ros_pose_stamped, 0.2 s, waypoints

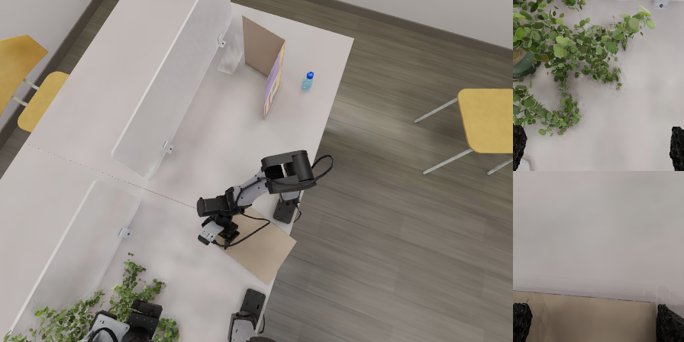R 196 18 21, 2 70 -71, 97 -20 -17, 80. L 271 271 308, 46 0 -89, 0 -100 0, 94. Camera 47 9 1059, 10 -27 -96, -94 -35 0
right_pose: {position: {x: 0.1964, y: 0.0180, z: 0.0208}, orientation: {x: -0.736, y: -0.560, z: -0.237, w: 0.297}}
right_gripper: {position: 0.0801}
left_pose: {position: {x: 0.2707, y: 0.2707, z: 0.3077}, orientation: {x: 0.971, y: 0.000, z: 0.237, w: 0.002}}
left_gripper: {position: 0.0940}

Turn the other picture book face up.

right_pose: {position: {x: 0.1784, y: 0.0301, z: 0.0208}, orientation: {x: -0.719, y: -0.579, z: -0.235, w: 0.304}}
right_gripper: {position: 0.0797}
left_pose: {position: {x: 0.2706, y: 0.2706, z: 0.3078}, orientation: {x: 0.971, y: 0.000, z: 0.237, w: 0.002}}
